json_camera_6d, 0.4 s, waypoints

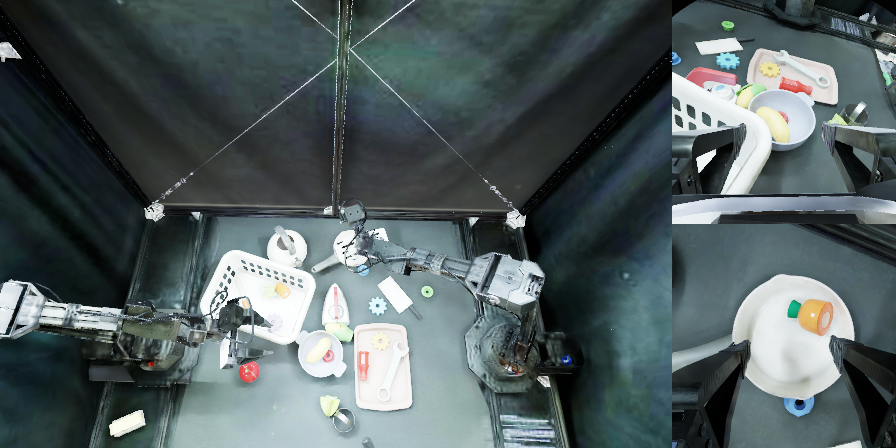R 51 62 1165, -22 -1 97, 92 -34 21, 60. L -163 276 929, 88 23 42, 10 77 -63, 60. Camera 1137, 2 -45 -89
{"right": {"position": [0.051, 0.062, 1.165], "rotation": [-0.328, -0.941, -0.083, 0.918, -0.339, 0.207], "gripper": 0.060}, "left": {"position": [-0.163, 0.276, 0.929], "rotation": [0.469, -0.595, -0.653, 0.098, 0.769, -0.631], "gripper": 0.060}}

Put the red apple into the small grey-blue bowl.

{"right": {"position": [0.051, 0.062, 1.165], "rotation": [-0.328, -0.941, -0.084, 0.918, -0.338, 0.207], "gripper": 0.060}, "left": {"position": [-0.199, 0.366, 0.945], "rotation": [0.689, -0.225, -0.689, -0.193, 0.859, -0.474], "gripper": 0.060}}
